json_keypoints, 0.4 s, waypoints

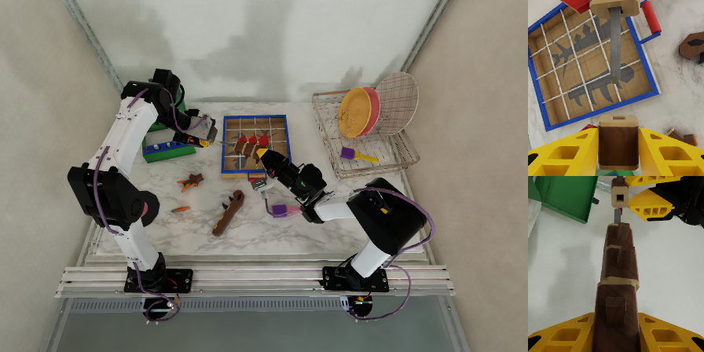R 333 -10 222, 66 74 13, -32 12 94, 22. L 380 157 240, 14 -56 -81, -89 29 -36, 25. Camera -116 -2 854, 51 -2 -86, -1 -100 2
{"right": {"points": [253.7, -98.6, 205.4, 339.8, -12.6, 201.9, 326.4, -7.7, 241.2]}, "left": {"points": [362.2, 224.4, 338.0, 359.6, 163.5, 232.2, 399.5, 150.4, 248.4]}}

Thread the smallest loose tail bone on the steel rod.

{"right": {"points": [253.7, -98.6, 205.4, 336.3, -11.2, 212.1, 329.9, -8.9, 230.9]}, "left": {"points": [360.2, 199.3, 334.6, 369.6, 137.3, 231.8, 387.5, 131.7, 238.8]}}
